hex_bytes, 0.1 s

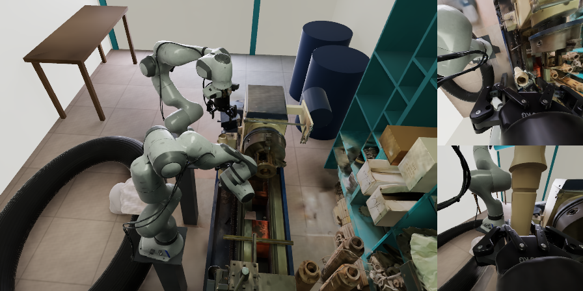R 17 1118 1006, -34 19 92, 94 4 34, 50. L 15 908 1060, 0 100 0, 94 0 -34, 88. Camera 1706, 0 72 70, 100 0 0

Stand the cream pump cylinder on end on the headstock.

80B80B86D80B8557F2E347EC80281A7F87ED816000
